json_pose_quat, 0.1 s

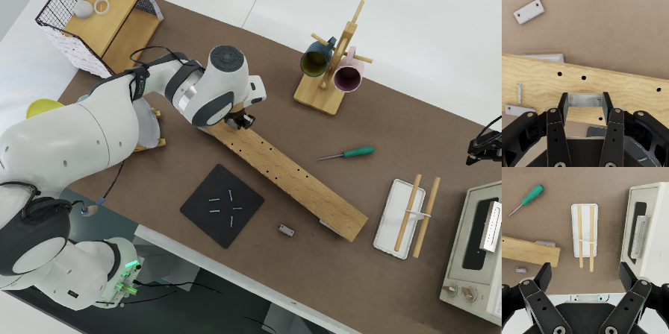R 565 -369 381, -5 -5 -100, 0 -100 5, 88. L 543 216 99, 0 2 -100, -9 -100 -2, 45. Camera 228 16 979, 23 10 -97, 41 -91 0
{"right": {"position": [0.565, -0.369, 0.381], "rotation": [0.023, 0.999, -0.001, -0.026], "gripper": 0.088}, "left": {"position": [0.543, 0.216, 0.099], "rotation": [0.009, -0.999, 0.046, 0.001], "gripper": 0.045}}

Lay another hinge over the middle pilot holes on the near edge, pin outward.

{"left": {"position": [0.507, 0.198, 0.099], "rotation": [-0.001, -0.996, 0.093, -0.001], "gripper": 0.005}}
